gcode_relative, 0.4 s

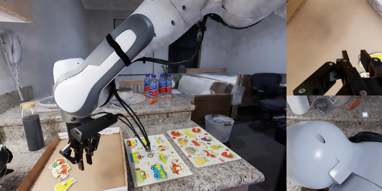R 463 420 71, -1 -1 -100, -52 86 0, 26. Camera 10 421 413, 87 -43 -25, -44 -90 0

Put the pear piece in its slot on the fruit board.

G91 G1 X2.3 Y50.1 Z-1.4 A0.3 B-0.1 C7.2 S26.6
